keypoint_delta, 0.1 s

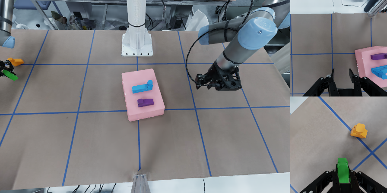R -884 733 482, 0 100 0, 65 0 76, 32. L 315 516 299, -1 100 0, -100 -1 -4, 54. Camera 789, 4 91 42, 100 -5 0

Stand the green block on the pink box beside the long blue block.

R589494431519500526474500481 L500500500496500500505500500
